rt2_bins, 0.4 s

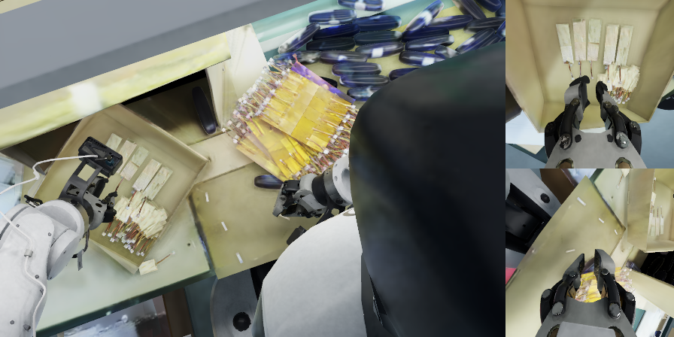R 194 46 80, 2 65 -76, 70 54 48, 17. L 331 350 95, 32 -26 -91, -76 -64 -9, 12. Camera 121 130 1076, 16 -6 -99, -34 -94 0

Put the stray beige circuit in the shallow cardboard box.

0 128 149 127 115 145 96 217 116 138 166 123 131 127 146
